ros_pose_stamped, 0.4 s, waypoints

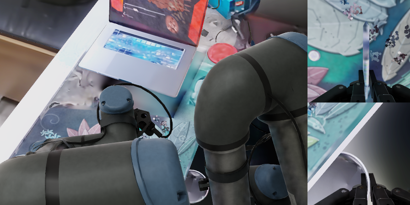R 365 -160 -46, 45 34 -83, 21 -94 -27, 6. L 420 76 13, 1 2 -100, -83 -56 -2, 10. Camera -106 61 982, 60 -9 -79, -14 -99 0
right_pose: {position: {x: 0.3649, y: -0.1596, z: -0.0464}, orientation: {x: -0.953, y: -0.067, z: -0.249, w: 0.159}}
right_gripper: {position: 0.0060}
left_pose: {position: {x: 0.4198, y: 0.0758, z: 0.0131}, orientation: {x: -0.884, y: 0.468, z: 0.002, w: 0.010}}
left_gripper: {position: 0.0098}

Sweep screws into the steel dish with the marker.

right_pose: {position: {x: 0.3648, y: -0.1598, z: -0.0464}, orientation: {x: -0.953, y: -0.068, z: -0.249, w: 0.159}}
right_gripper: {position: 0.0000}
left_pose: {position: {x: 0.3787, y: 0.0399, z: 0.0133}, orientation: {x: -0.933, y: 0.360, z: -0.003, w: 0.012}}
left_gripper: {position: 0.0102}
